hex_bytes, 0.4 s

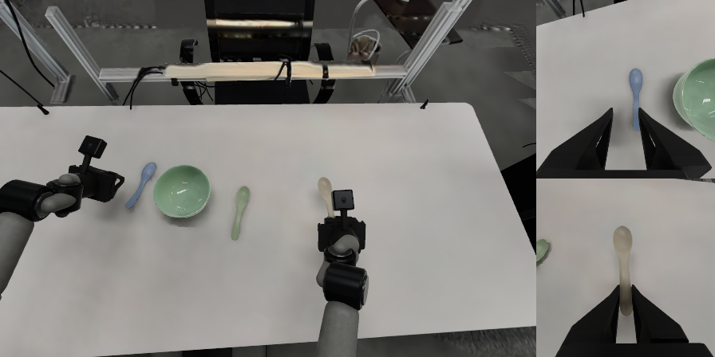R 187 664 170, 4 78 63, 100 -8 5, 18. L -379 673 279, 13 85 52, 97 0 -26, 39. Base. Camera 772, 3 92 39, 100 -4 0

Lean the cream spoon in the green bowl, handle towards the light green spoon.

8AE58477098A7AB5E1FFF8008008008008008008DD8008007FD
